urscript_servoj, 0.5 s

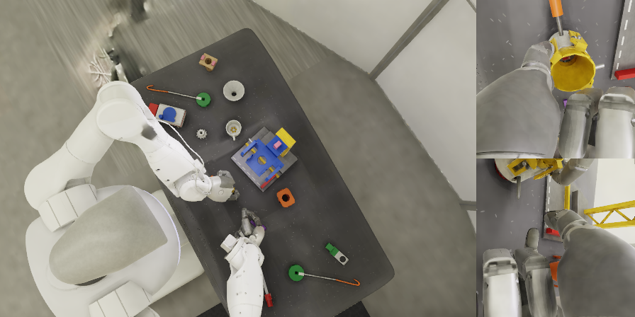R joints 103 -53 -40 111 16 -30 -22, 408 -96 91, 9 89 -45, -18 46 87, 17, tips -46 -84 193, -42 -106 192, -23 -77 97, -4 -81 91, 15 -88 82. L joints 122 -13 -53 115 -83 1 -34, 381 20 102, 23 24 -94, 75 -66 1, 67, tips -52 61 200, -52 143 199, -21 75 100, -1 76 94, 18 83 84. Camera 385 -87 1322, 8 14 -99, 87 -50 0
servoj([1.7898, -0.9271, -0.7056, 1.9406, 0.2719, -0.5317, -0.3859]) # right
rq_move(209) # right
set_thumb([-0.046, -0.084, 0.193]) # right
set_index([-0.042, -0.106, 0.192]) # right
set_middle([-0.023, -0.077, 0.097]) # right
set_ring([-0.004, -0.081, 0.091]) # right
set_little([0.015, -0.088, 0.082]) # right
servoj([2.1258, -0.2307, -0.9209, 1.9986, -1.4420, 0.0197, -0.5865]) # left
rq_move(83) # left
set_thumb([-0.052, 0.061, 0.200]) # left
set_index([-0.052, 0.143, 0.199]) # left
set_middle([-0.021, 0.075, 0.100]) # left
set_ring([-0.001, 0.076, 0.094]) # left
set_little([0.018, 0.083, 0.084]) # left

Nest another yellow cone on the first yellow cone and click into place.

servoj([1.8612, -0.9258, -0.7647, 1.9515, 0.3020, -0.5120, -0.3726]) # right
rq_move(201) # right
servoj([2.1418, -0.1994, -0.9315, 1.9999, -1.3702, -0.0063, -0.6161]) # left
rq_move(192) # left
set_index([-0.052, 0.142, 0.199]) # left
